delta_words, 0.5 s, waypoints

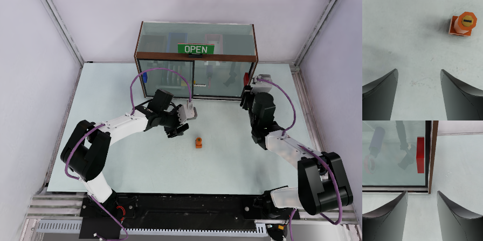R 259 764 578, 5 17 98, 100 0 -5, 37. L -20 877 484, 67 71 21, 20 10 -97, 55. Camera 955, -2 86 51, 100 2 0

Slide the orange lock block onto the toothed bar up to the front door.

R right 0 tipaway 0 close 1 L right 46 down 17 near 39 tipnear 5 cw 12 tipright 1 open 1
